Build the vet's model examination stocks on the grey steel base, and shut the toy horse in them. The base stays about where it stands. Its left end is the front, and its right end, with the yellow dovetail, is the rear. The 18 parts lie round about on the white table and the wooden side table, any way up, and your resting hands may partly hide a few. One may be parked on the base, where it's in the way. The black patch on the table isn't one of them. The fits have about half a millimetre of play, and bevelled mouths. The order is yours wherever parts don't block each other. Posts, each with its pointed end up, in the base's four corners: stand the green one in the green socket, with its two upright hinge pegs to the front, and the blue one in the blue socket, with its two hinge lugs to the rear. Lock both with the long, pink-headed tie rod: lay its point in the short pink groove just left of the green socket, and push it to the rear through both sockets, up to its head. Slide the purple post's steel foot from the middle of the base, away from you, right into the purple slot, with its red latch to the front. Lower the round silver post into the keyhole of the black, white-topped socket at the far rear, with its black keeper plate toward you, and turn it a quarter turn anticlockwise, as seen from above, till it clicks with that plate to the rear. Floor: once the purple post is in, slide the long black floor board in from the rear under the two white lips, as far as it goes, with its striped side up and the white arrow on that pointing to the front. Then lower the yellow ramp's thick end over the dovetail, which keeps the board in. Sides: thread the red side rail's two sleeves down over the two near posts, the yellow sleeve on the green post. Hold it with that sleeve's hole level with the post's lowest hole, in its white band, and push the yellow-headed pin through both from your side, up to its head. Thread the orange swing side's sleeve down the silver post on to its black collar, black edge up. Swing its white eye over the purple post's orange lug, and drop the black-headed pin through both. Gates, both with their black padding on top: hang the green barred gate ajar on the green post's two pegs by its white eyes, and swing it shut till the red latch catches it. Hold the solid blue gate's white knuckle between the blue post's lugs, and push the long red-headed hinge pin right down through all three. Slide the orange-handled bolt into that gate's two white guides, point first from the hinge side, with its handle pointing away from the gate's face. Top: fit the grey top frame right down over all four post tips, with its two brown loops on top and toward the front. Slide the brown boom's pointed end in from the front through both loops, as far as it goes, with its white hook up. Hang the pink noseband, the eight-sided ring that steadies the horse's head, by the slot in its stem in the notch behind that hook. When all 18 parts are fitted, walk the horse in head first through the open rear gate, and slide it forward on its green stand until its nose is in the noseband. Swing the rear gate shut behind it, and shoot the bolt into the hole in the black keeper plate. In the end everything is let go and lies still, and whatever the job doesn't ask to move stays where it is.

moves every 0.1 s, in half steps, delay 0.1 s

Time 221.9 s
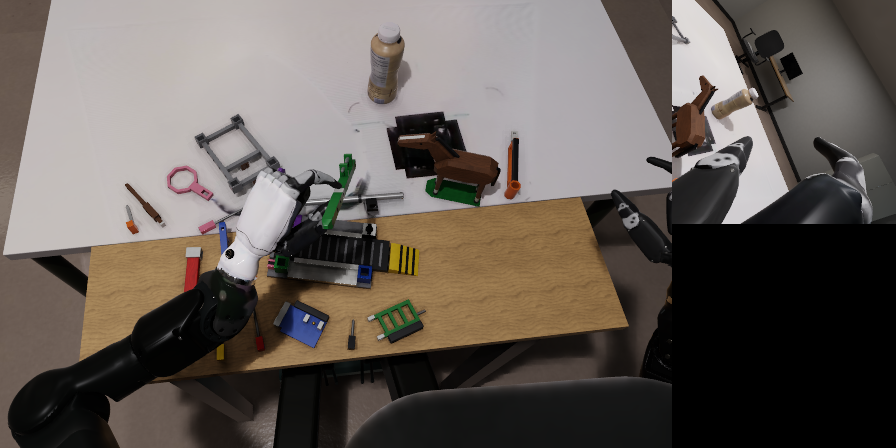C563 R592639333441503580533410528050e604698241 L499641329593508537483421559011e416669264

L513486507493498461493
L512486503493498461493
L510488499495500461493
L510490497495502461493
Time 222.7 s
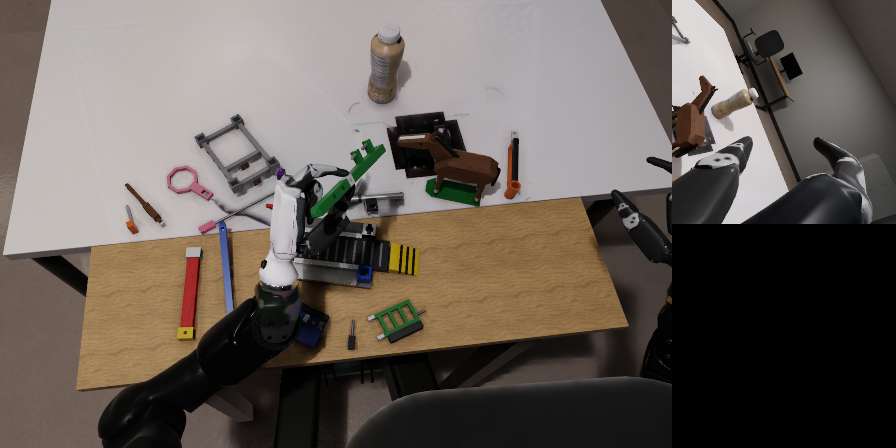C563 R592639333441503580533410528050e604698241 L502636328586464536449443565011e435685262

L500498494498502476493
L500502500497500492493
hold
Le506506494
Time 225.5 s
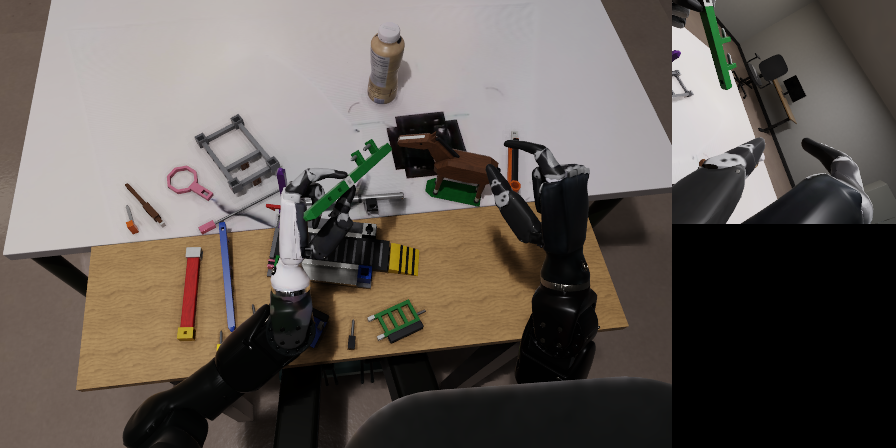C563 R541629333434498575532409526030e565701254 L502635328582456536444450566011e440689260

R432528471510500503500e426516442
R440538471506500504500
R437536479507498509500
R431530485511494511500
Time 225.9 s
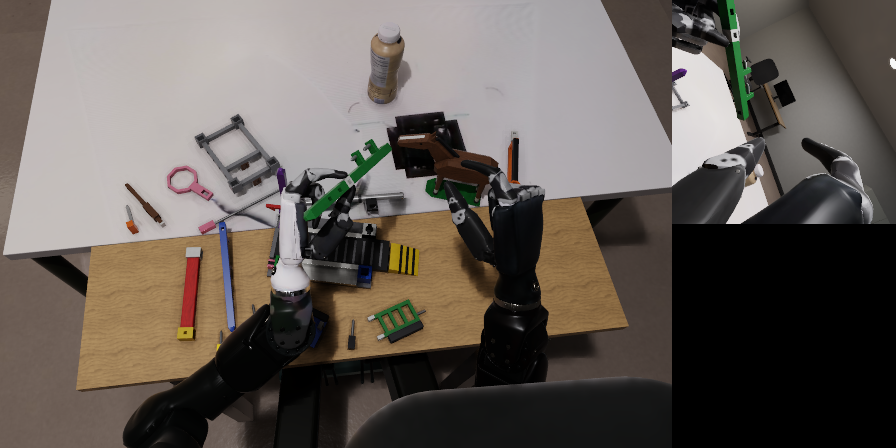C563 R529633328435489575535408517030e555703247 L502635328582456536444450566011e440689260

R441524489507494509500e500506480
R444520496507494509500e512504497
R448514498511494507500
R448514502510492507500
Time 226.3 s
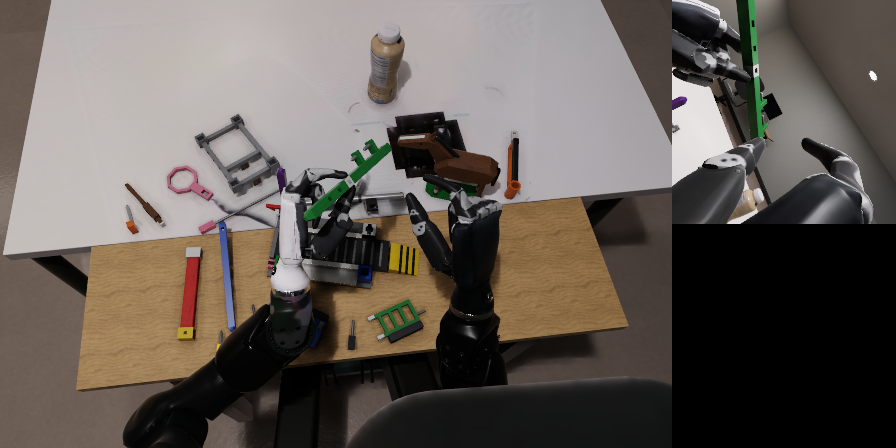C563 R520636327433481572540409513030e553704244 L502635328582456536444450566011e440689260

R464508501508496507500
R468502501506496506500e513498519
R472500502506496506500e520496526
R474502504508496505500
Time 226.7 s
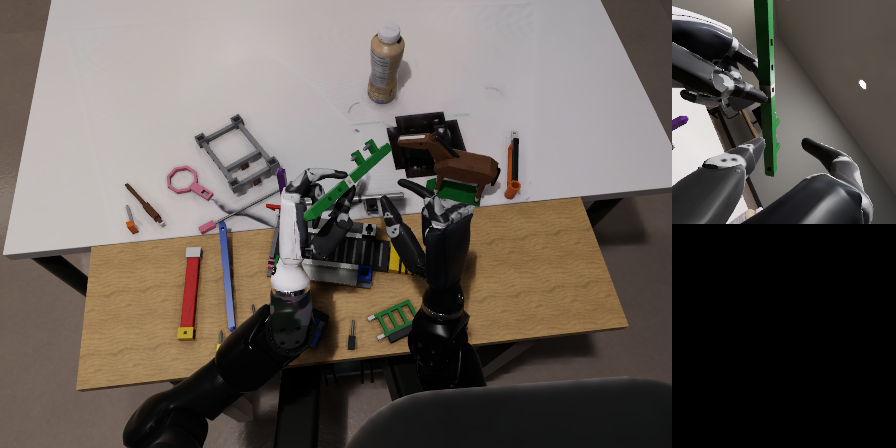C563 R513637327433473569546412510030e552703246 L502635328582456536444450566011e440689260

R482502505506496504500
R480500502504496504500e510496521
R482496501506496504500e514494523
R482498503506498502500
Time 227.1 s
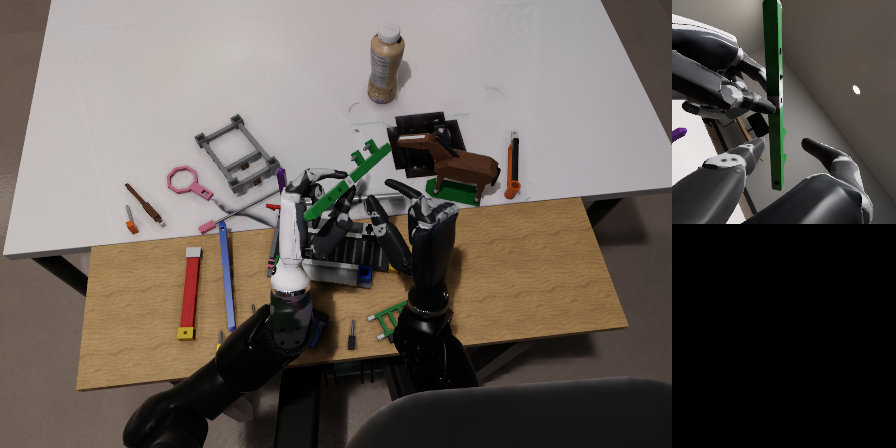C563 R510638327433469567548413508030e554703248 L502635328582456536444450566011e440689260

R484500505504498504500
R488498501
R494496500e509498513
R498496498e511498511
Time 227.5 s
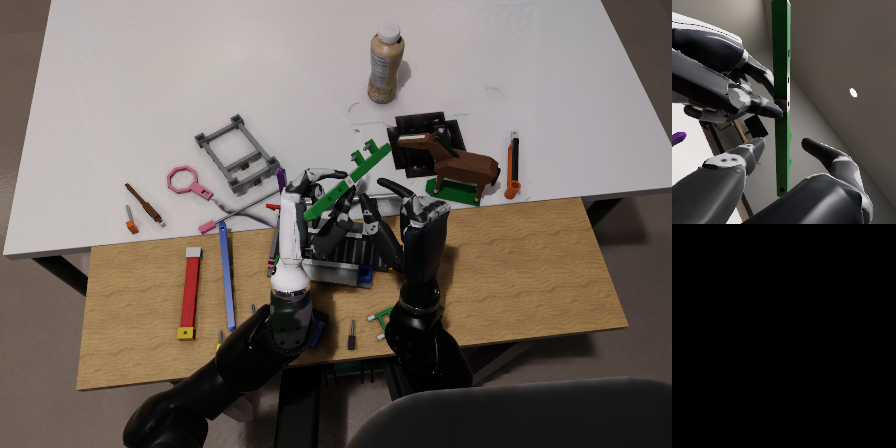C563 R508638328433467566550414508030e554702250 L502635328582456536444450566011e440689260

hold
hold
R500496500
hold
hold
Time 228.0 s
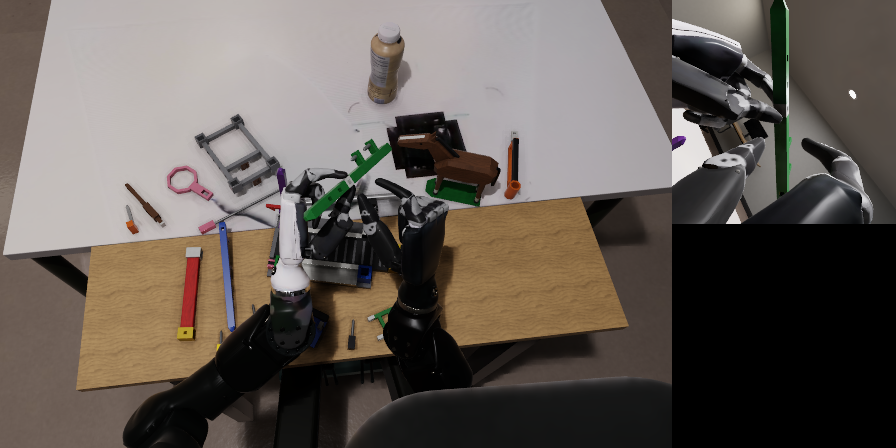C563 R508638328432467566550414507030e555702251 L502635328582456536444450566011e440689260

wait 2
R489498507
R481496515502498498500
R479494516e502488530
R485492511
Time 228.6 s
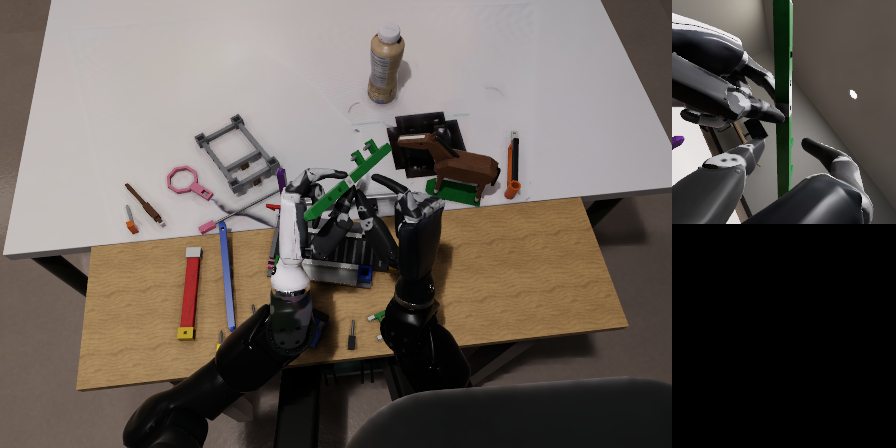C563 R505637330432467565550413507030e554701254 L502635328582456536444450566011e440689260

R487492509
R489494509
R487494511
R489494509e506490523
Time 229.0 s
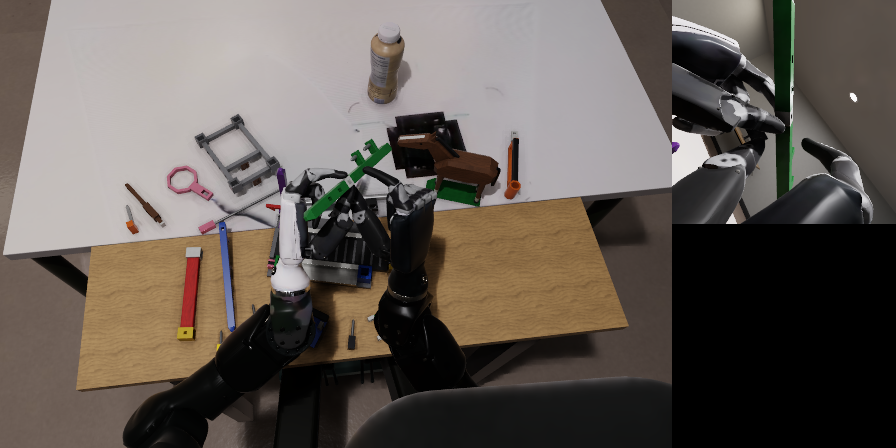C563 R504637332432467565549413507030e554699257 L502635328582456536444450566011e440689260

R489494507e506490523
R487492507
R494496506500500500471
R498498502500500500471
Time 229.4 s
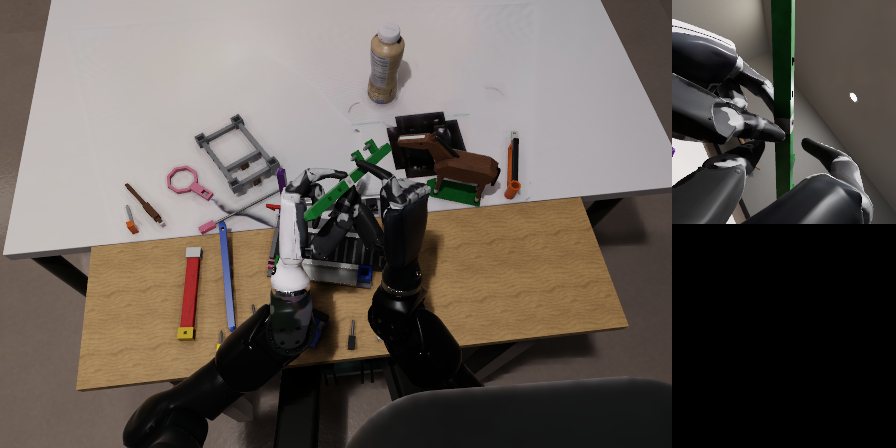C563 R502635333432467565549413507011e555698260 L502636328582456536444450566011e440689260

R500500500500500500493
R500502500500500500493
R498500500500500500493
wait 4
L500500500500500500525
L500500500500500500525
L500500500500500500516
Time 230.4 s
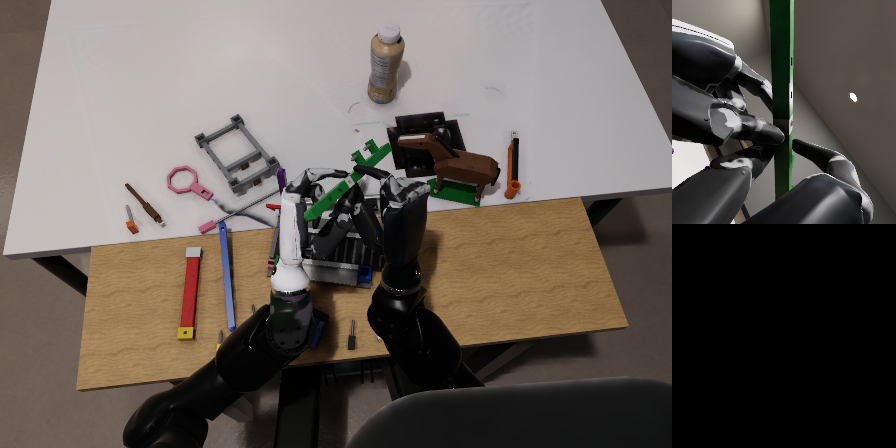C563 R502636333432467565549413507011e555698260 L502635328582456536444450566025e440689260

L500500500500500500505
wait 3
L490506495
L481512490
L477514490
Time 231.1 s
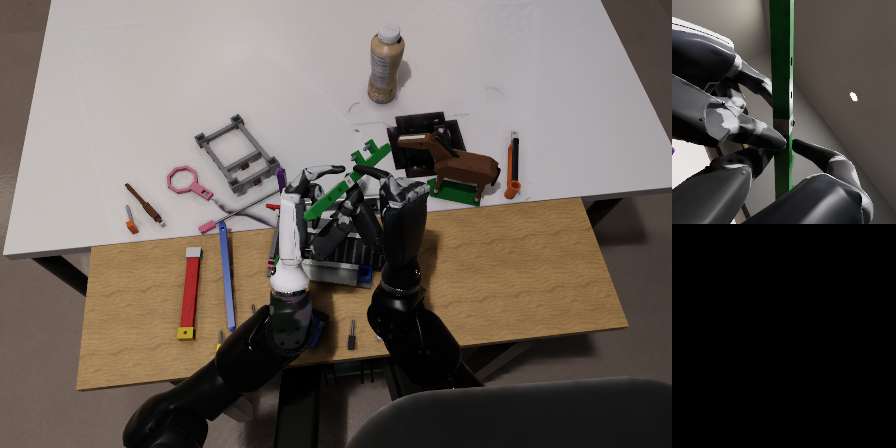C563 R502636333432467565549413507011e555698260 L500637327582456536444450566026e439689259

L482510495
L486508495
L487506493
L485508493
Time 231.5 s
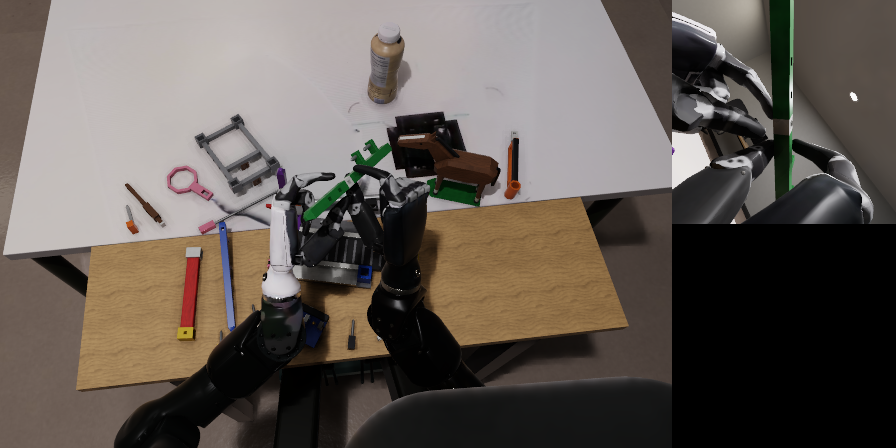C563 R502636333432467565549413507011e555698260 L498638326582456536444450566026e437690257

L485508493
L485508493
L486506495
L490504497
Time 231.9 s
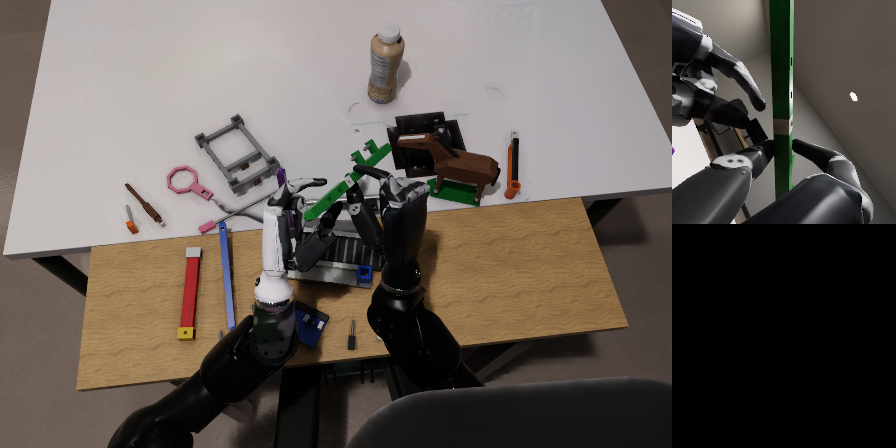C563 R502636333432467565549413507011e555698260 L495639325582456536444450565026e435690255

L496502498
hold
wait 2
R507514509492492499493 L470492498504494504500
R517526517486484499493 L440486497505488510500
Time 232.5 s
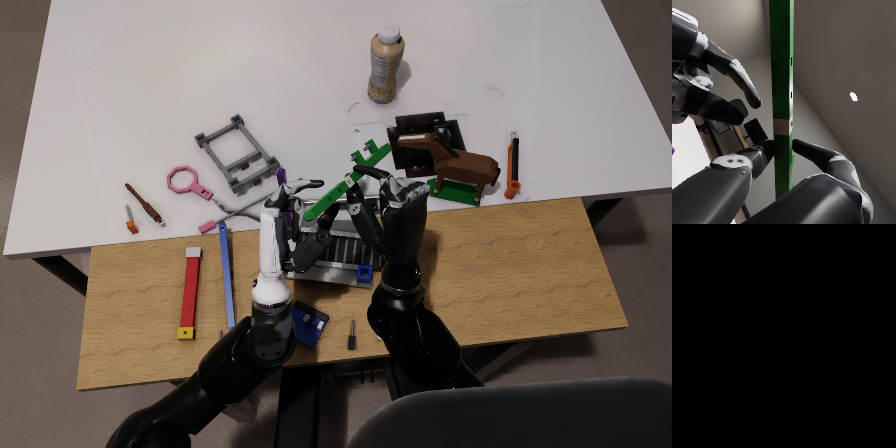C563 R502637334429469563549414512011e556698260 L492639325582456537443448564026e431689254

R523530520486484497493 L426486500505484514500
R523530518484486497493 L426494492501482518500
R517530515482484497493 L427498484496482520500
R513526511486484499493 L435500481495482518500
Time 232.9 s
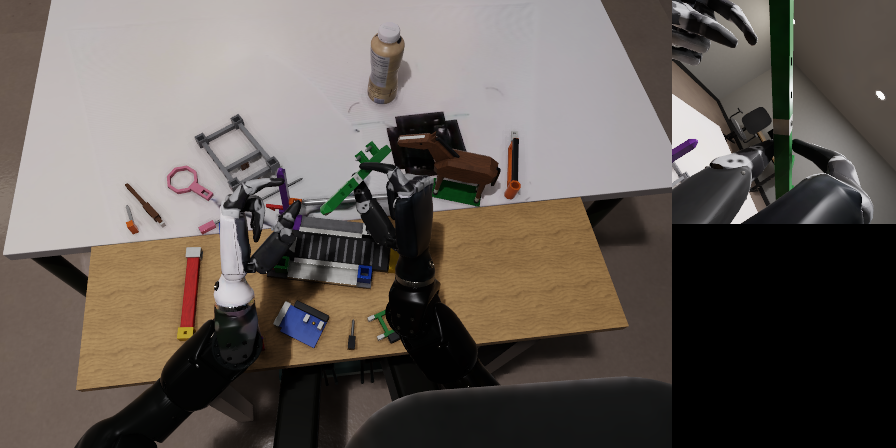C563 R505643338422477558546416528011e561699260 L478636323581465547442441557026e420685248

R511524511486486499493 L433504481493482515500
R507524513482484501493 L429508480491480515500
R505520510484486501493 L429510482491480515500
R501516508484486503493 L429508486495482516500e454478448
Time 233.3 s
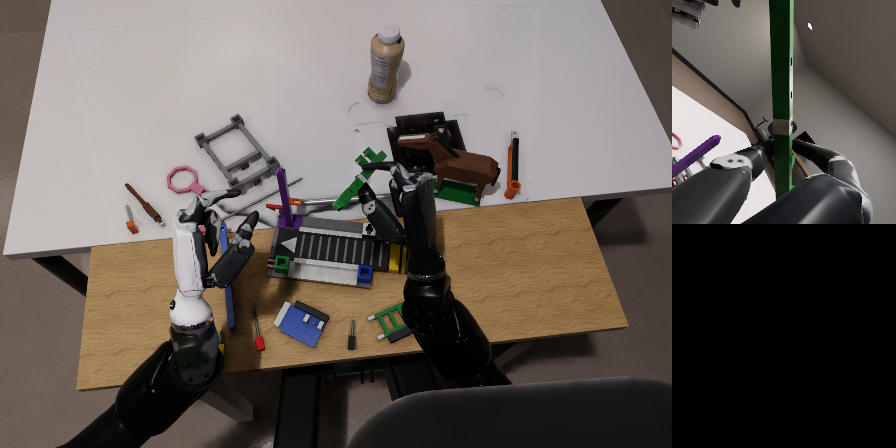C563 R505647340416482551542420543011e565699260 L465637319578476558441438553026e410681240

R495514508484484505493 L424506492497482518500e456474450
R495514508484486505493 L426506494495482518500
R489510509483488507493 L424504494497482518500
R483508509483486507493 L424504494497482518500
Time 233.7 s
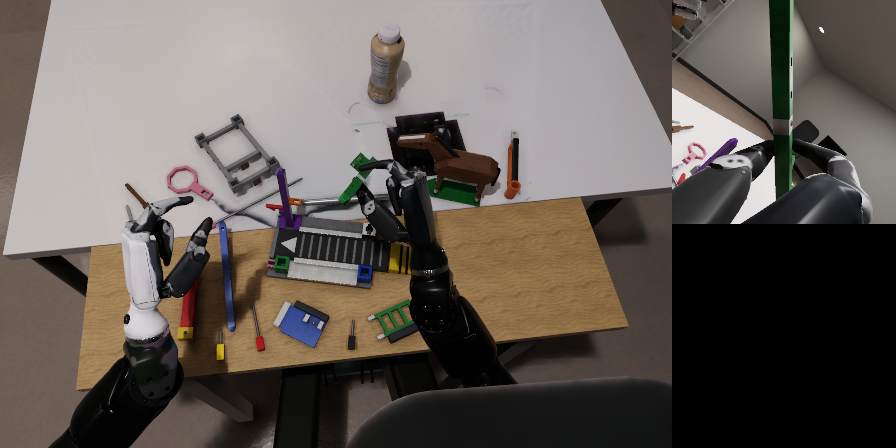C563 R504650341411485544540428556011e565699261 L451637318573485567443433547026e402674231

R479504506483486509493 L426502496497484518500
R475504506483486507493 L424504496497482518500
R469506506481486507493 L422502494499480518500
R469506506484486505493 L424504494497480516500
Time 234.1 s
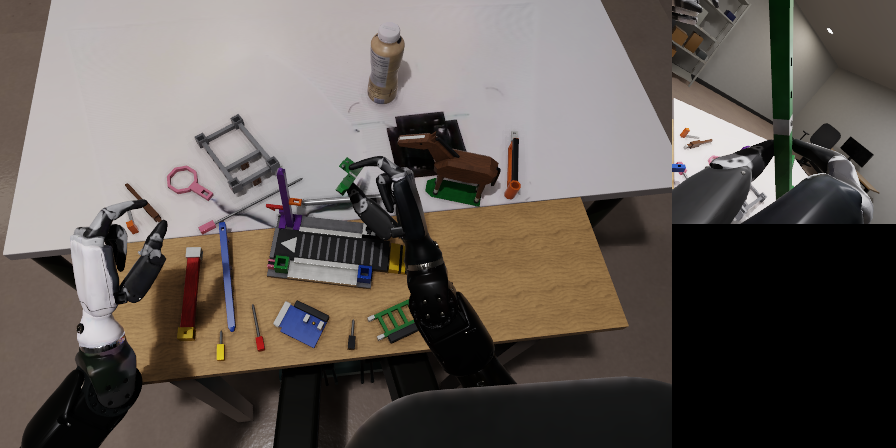C563 R499652342408486537537437569011e563698262 L437637317565494575445427541026e395667224

R466510501484484503493 L424506496497478516500
R466516499482484499493 L424506496497476514500e487478465
R468516499482484497493 L428506496497476514500e490486469
R464522493485480491493 L458506499497486508500
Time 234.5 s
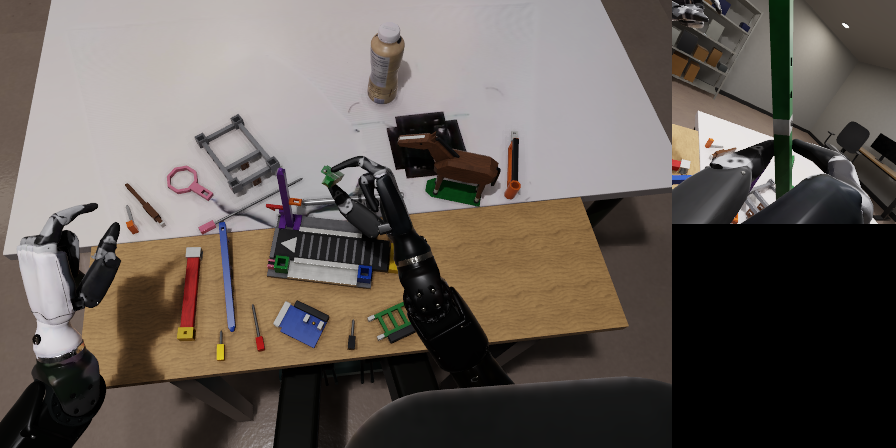C563 R494655342405490529530446578011e562697264 L425637316555499583446423535026e392663219

R459528487483476485493 L484506501498494504500
R459540483481476482493 L496504502
R463546483483476483493 L498504502
R463552481479476488493
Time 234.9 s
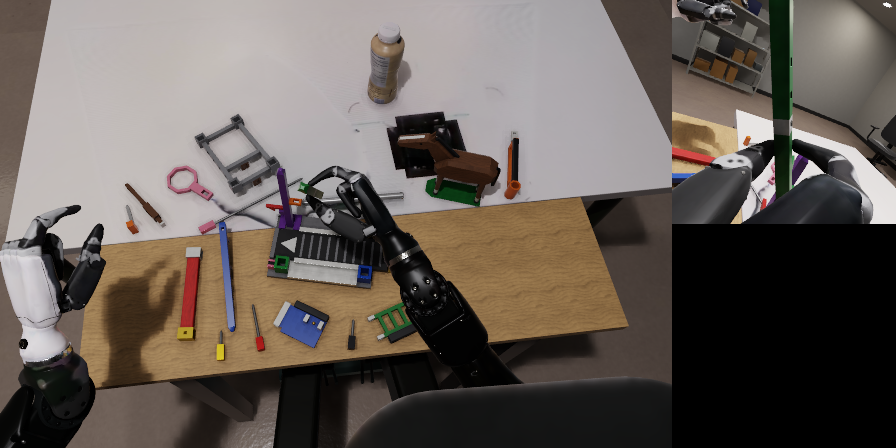C563 R484664338401504511508456590011e562696266 L423638316553500585446423534026e392662217

R463556483475478492493
R463556483472480496493
R465554483472480500493
R477532488482488501493
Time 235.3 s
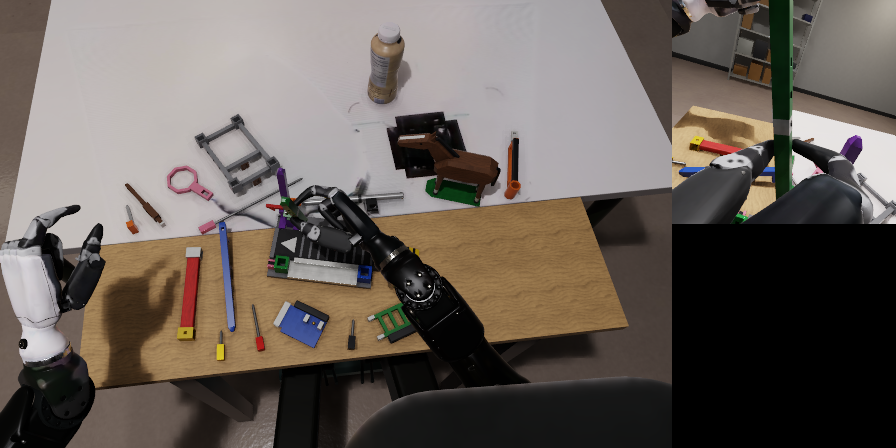C563 R479674335400507497495472596011e562695267 L423638316553501585447423534026e392662217

R479528490484492503493
R479528490482492505493
R479532490480492504493
R487520493488494503493
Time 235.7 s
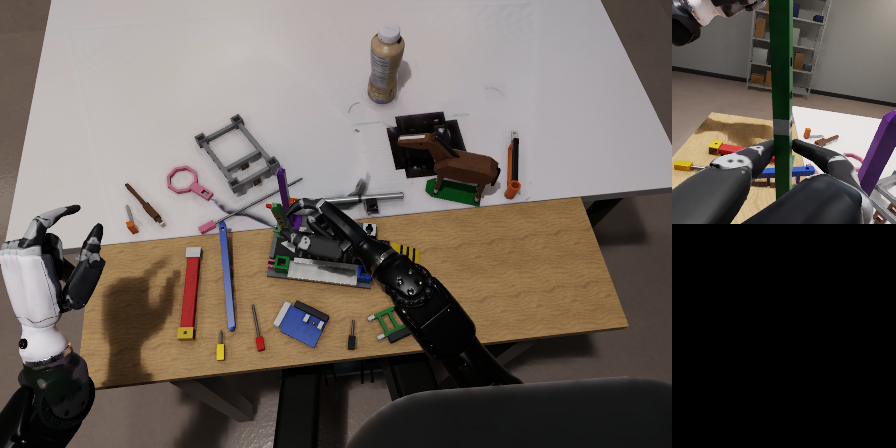C563 R475680333401505491490483598011e560695267 L423638316553501585447423534026e392662217

R490516497488496503493
R492516497488496503493
R490516497488498503493e506496506
R490514497490498503493e507496509
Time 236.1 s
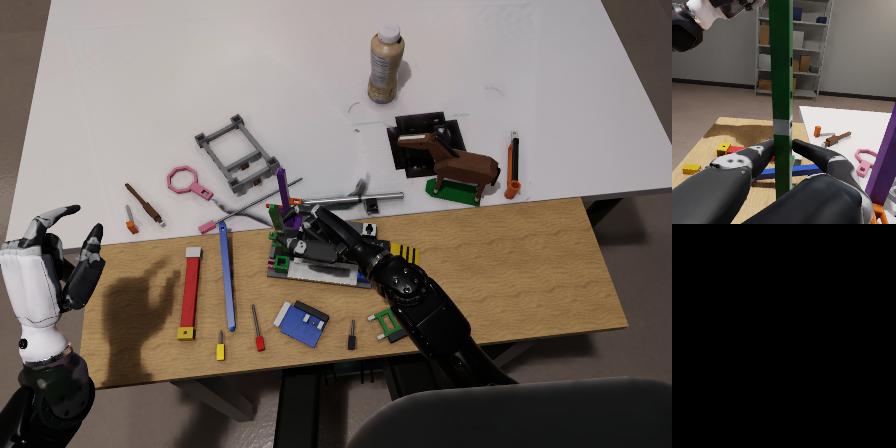C563 R472683332401501488488492599011e559695267 L423638316553501585447422534026e392662217

R494516500492498499493
R498514504492500501493
R496512502492498503493
R498508500
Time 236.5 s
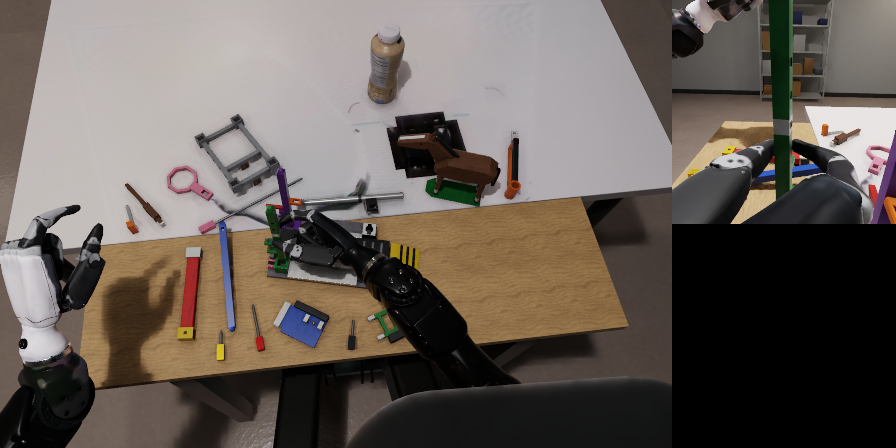C563 R472686332401501487487497599011e559695267 L423638316553501585447422534026e392662217

Re506496506
R498494500e506496506
R498496500
R502498504
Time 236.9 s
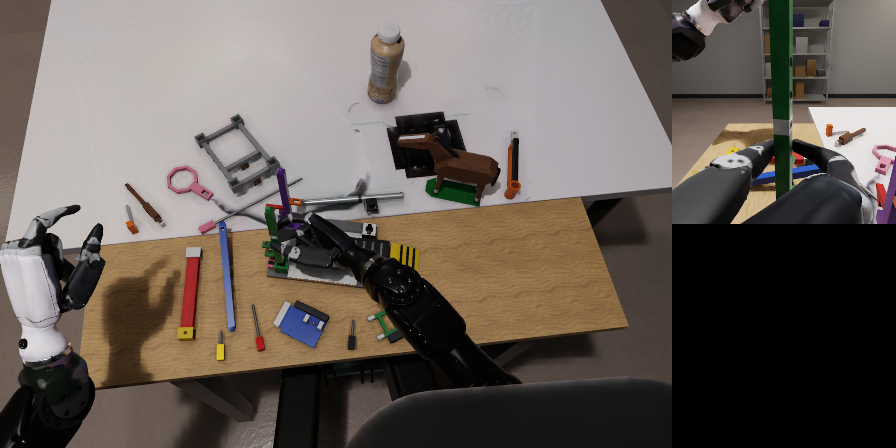C563 R471686331401499486486498599011e559694268 L423638316553501585447422534026e392662217

hold
hold
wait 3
R500506498500506498493
R498512498498512496493
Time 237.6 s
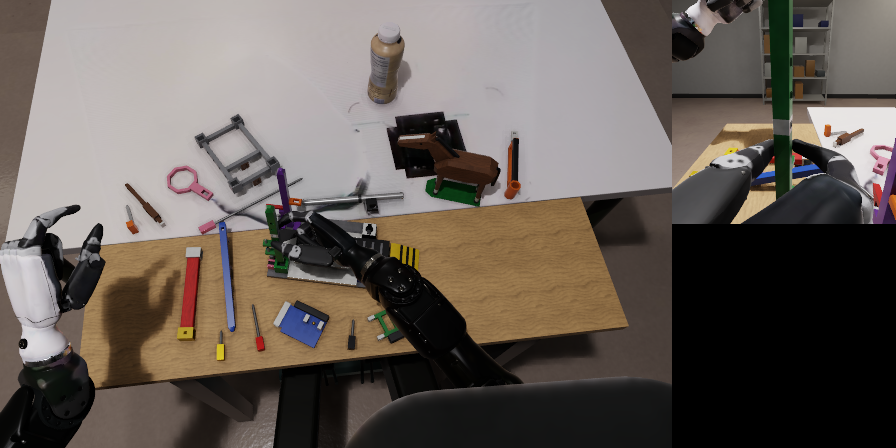C563 R472686333401499488488497599011e559694267 L423638316553501585447422534026e392662217

R496512494498510498493
R495508490
R497504492e506500502
R496504496e508498505
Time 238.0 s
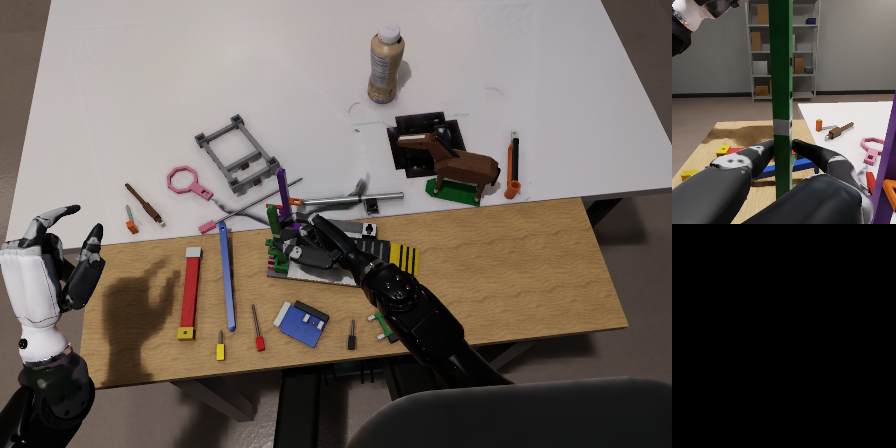C563 R472687332400500493493499600011e559695266 L423638316553501585447422534026e392662217

R498502496
hold
hold
hold
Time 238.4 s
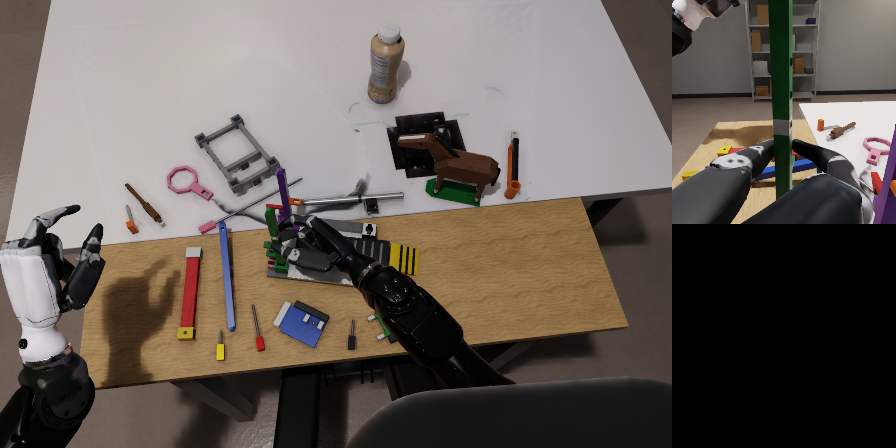C563 R471688332400501493493498600011e559695266 L423638316553501585447422534026e392662217

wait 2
R498502498500498498493
R498504498
R498504500
R500508500e515492515
R500508500e519492516
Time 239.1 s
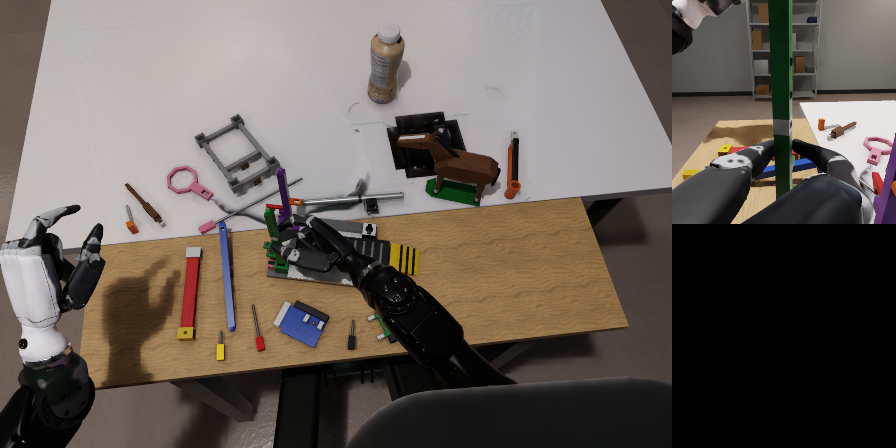C563 R471688331400500492492498600011e560695267 L423638316553501585447422534026e392662217

R504510504
R504510506
R500508502
R500506500
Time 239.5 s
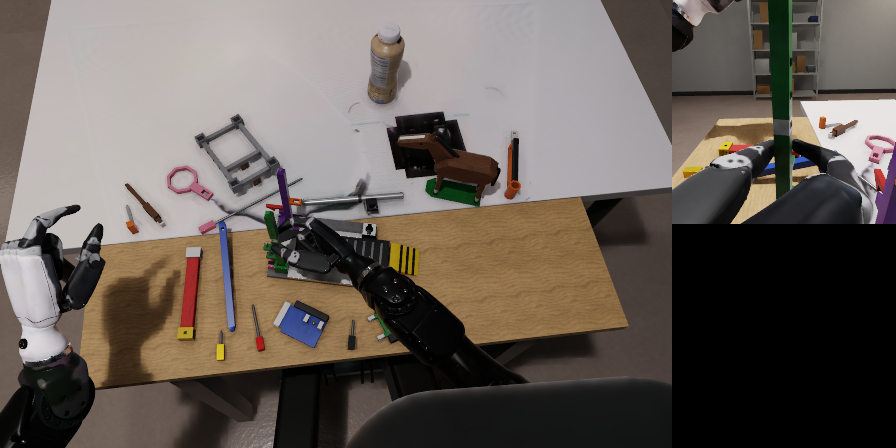C563 R471689331400501492492498600011e562694268 L423638316553501585447422534026e392662217

R500510500e513494511
R500512500e515492513
R502518502
R502516502
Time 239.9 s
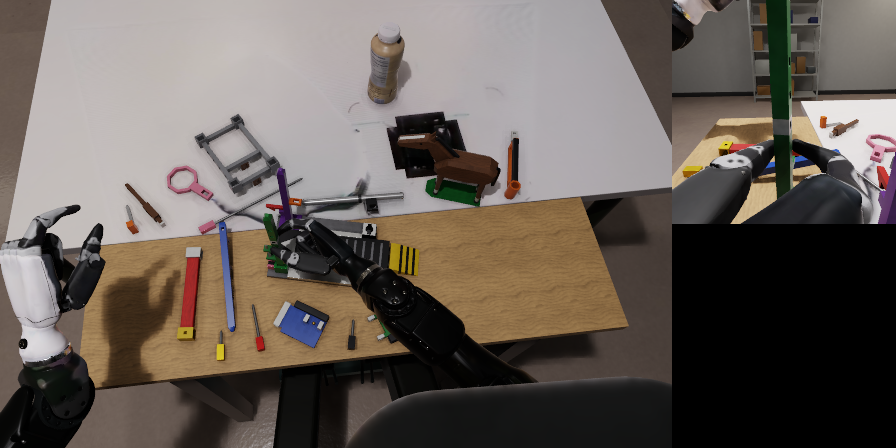C563 R471691331400501492492498600011e563694269 L423638316553501585447422534026e392662217

R502518502
R502518502
R502516502
R500514500e507494509
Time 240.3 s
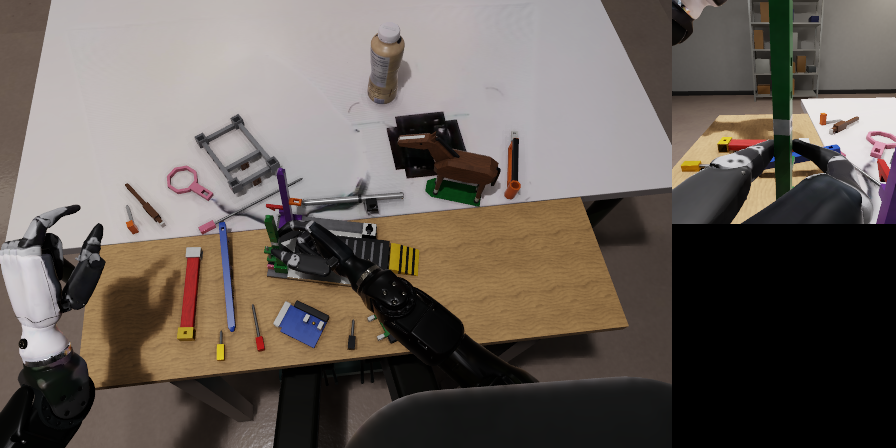C563 R471693331400501492492498600011e564693270 L423638316553501585447422534026e392662217

R500512500e509494511
R502512500
R502508502
R502508504
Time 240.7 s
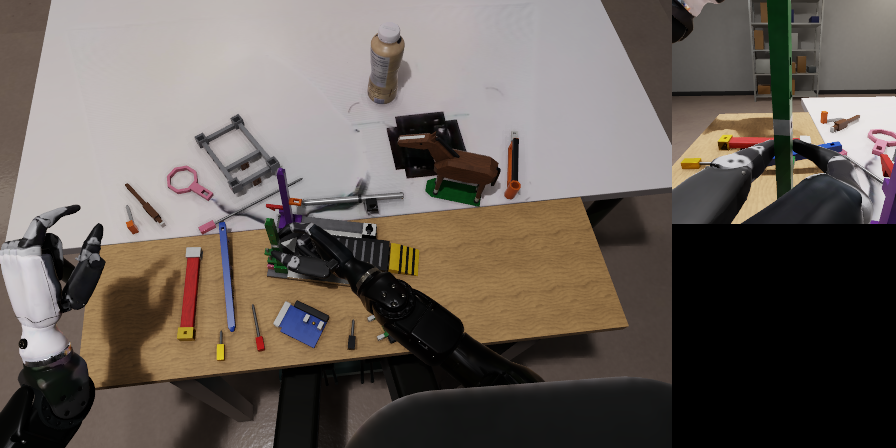C563 R471694331400500491491498600011e564693270 L423638316553501585447422534026e392662217

R502506504
R502508502
R502506502
R502506502
R502504502
R502502502
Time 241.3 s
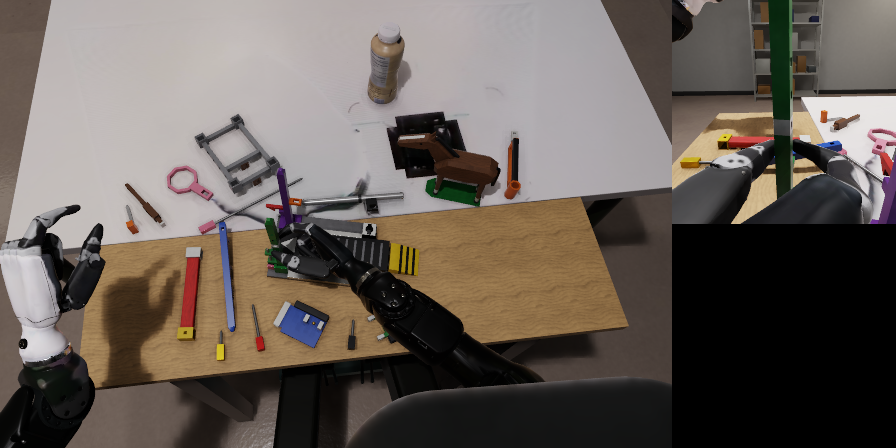C563 R471694331400501492491498600011e564693271 L423638316553501585447422534026e392662217

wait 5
R502502500500500500525
R502502500500500500525
R500502500500500500515
R496494496500498502505
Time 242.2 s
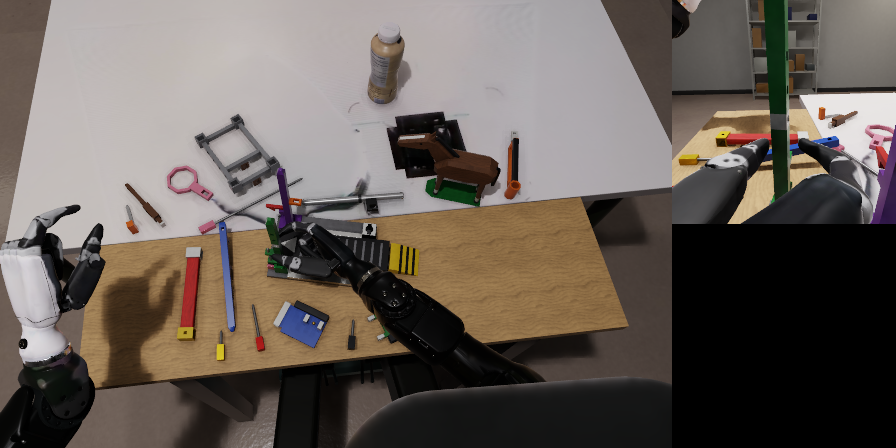C563 R472695332400502492492498600025e565693271 L423638316553501585447422534026e392662217

R496494496
R496496496
R496498498
R510490499
R526482500
R536478503
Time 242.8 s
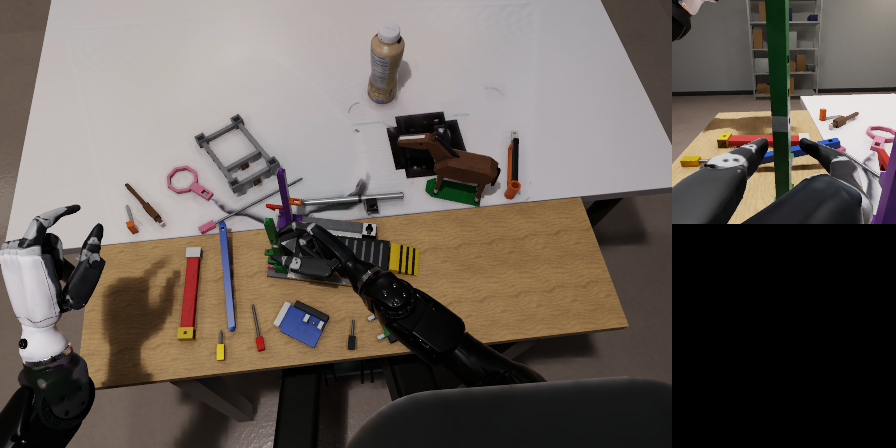C563 R474692332400501492492498600025e567693271 L423638316553501585447422534026e392662217

R540482505
R524490504e529492510
R512500501e517492509
R504502500
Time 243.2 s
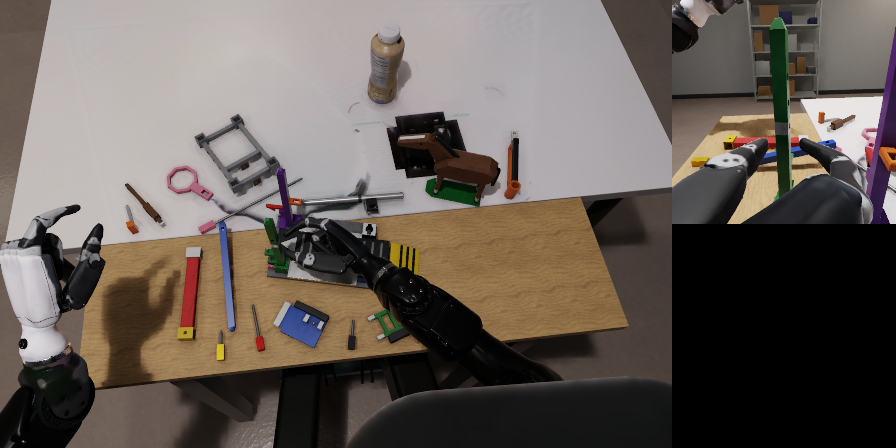C563 R477691332400501492492499600025e571692271 L423638316553501585447422534026e392662217

R502498502
R500496502
R500496502
hold
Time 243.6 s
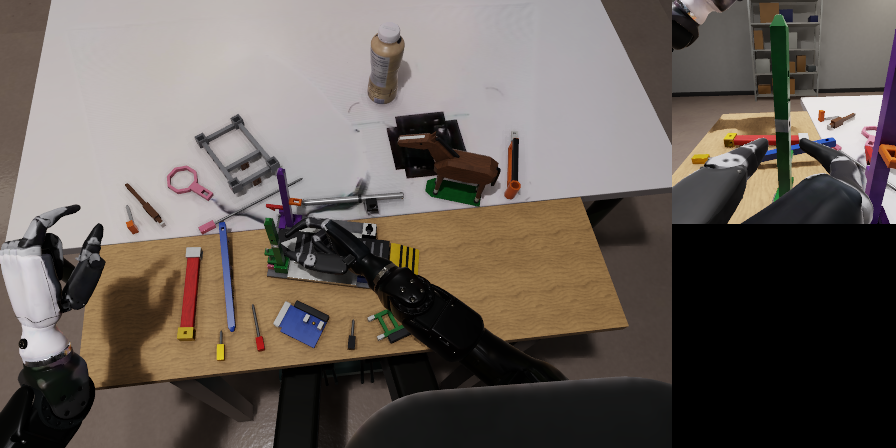C563 R478691332400501492492499600025e572692272 L423638316553501585447422534026e392662218

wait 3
R526488504506504502500 L512498525496506502509
R549474510510506507500 L526496552494510504509
R567472513511508507500 L533486567494510506506
R571478516512510505500 L537482569495508508500
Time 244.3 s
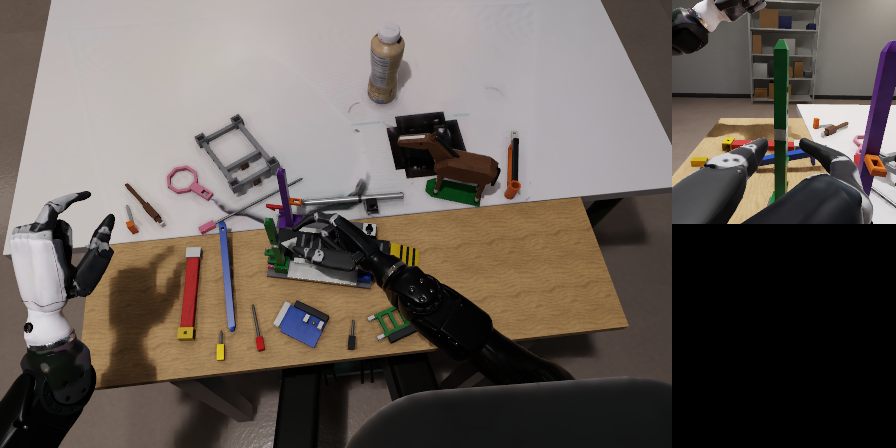C563 R484686333400497494495493600025e577692271 L426639324557507582451423541032e392662224

R569478513512512503500 L535482571495506510500
R569478513512512503500e557492494 L533482571495506512500
R569476513514512501500e558488497 L531484571495504514500
R571478514516514495500 L528486572493502513500
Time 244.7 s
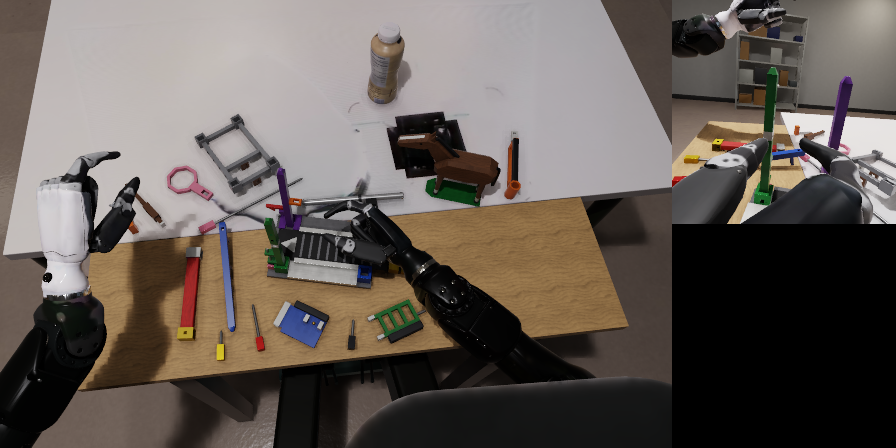C563 R497680336400494502503484599025e586691270 L432638337558517579459422547032e394661238

R569476513516514495500 L528488572493502513500
R569476515514514497500 L526492574491500513500
R569476517514516495500 L524496574487496513500
R569474517517518493500 L526498572487496513500
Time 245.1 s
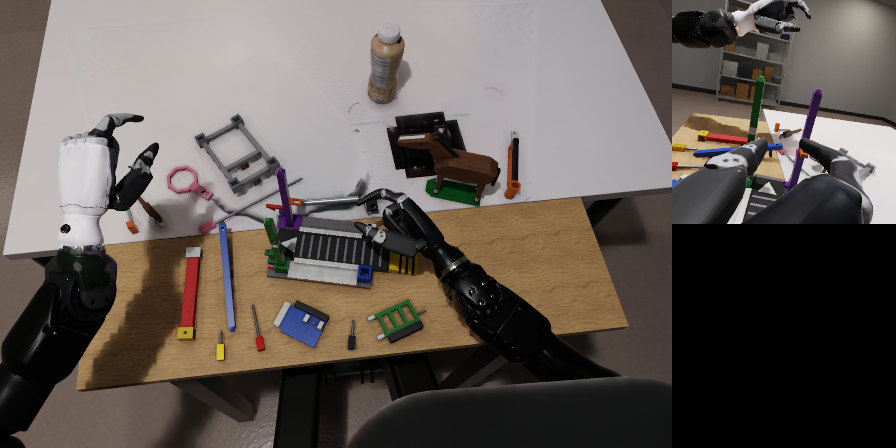C563 R510674340401496512513472595025e595689268 L436639353555531578466423555032e399658252

R567474515517518493500 L533502569485498511500e535492567
R567474515515518493500 L537510567481498511500e541492565
R567474515515518493500 L541512565479496506500
R569474513515520491500 L545512560479496506500
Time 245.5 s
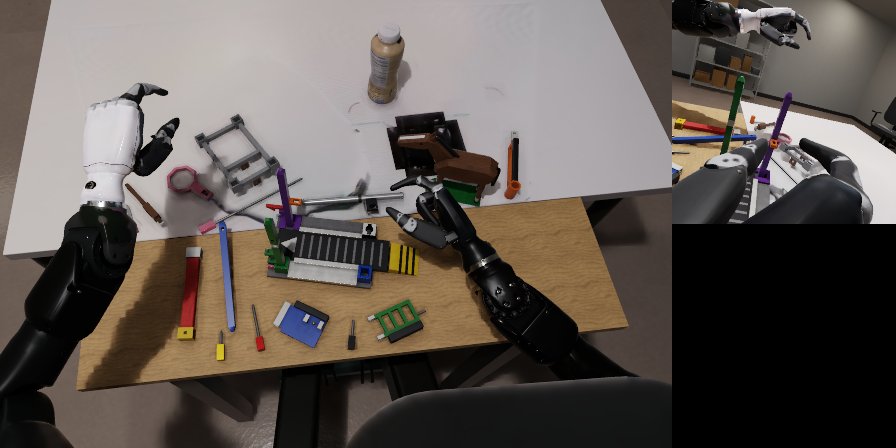C563 R521669343403497522522463590025e602687266 L441643364550545574470429563032e405656262

R571474510515520491500 L554514554479498506500
R568476507515518493500 L554514548479500506500
R570478503515520493500 L561516543477500506500
R572476500515520493500e546482480 L567520537476500500500
